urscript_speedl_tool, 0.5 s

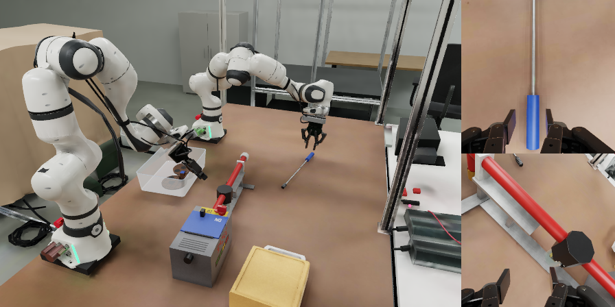R -119 735 1173, 66 75 -11, 35 -43 -83, 56. L 437 812 1602, -17 95 -26, -84 0 54, 42. Camera 890, 0 47 88, 100 0 0

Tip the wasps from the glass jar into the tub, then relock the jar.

speedl(in_tool([-0.063, 0.060, 0.065, 0.04, 0.44, 0.58]), a=5) # right
rq_move(96) # right
speedl(in_tool([0.000, 0.000, 0.000, 0.00, 0.00, 0.00]), a=5) # left
rq_move(136) # left
